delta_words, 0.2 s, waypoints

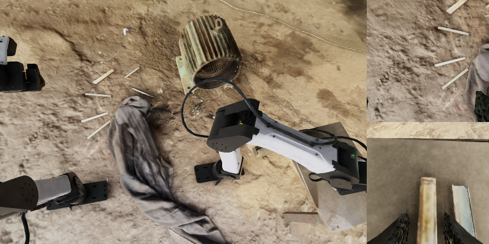R 546 535 109, 73 65 22, 28 1 -96, 34. L -391 458 310, -9 89 45, 99 1 17, 94. Camera 778, 9 90 42, 100 -10 0

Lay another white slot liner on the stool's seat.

R left 1 up 2 tipaway 0 open 1 L right 0
